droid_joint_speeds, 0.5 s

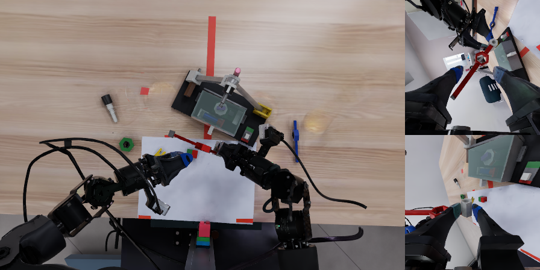R joints -5 11 -6 96 65 -14 -57, 270 -24 131, 41 69 -60, -19 -58 -80, 22. L joints -20 -63 65 100 57 24 -16, 245 58 197, 41 -88 -25, 7 31 -95, 62. Camera 222 20 1209, 7 0 -100, 4 -100 0

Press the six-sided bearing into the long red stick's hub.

[0.12, 0.39, 0.20, -0.12, 0.16, 0.19, -0.31, 1.00, 0.14, 0.04, 0.01, -0.30, -0.58, 0.21, -0.24, 0.31]
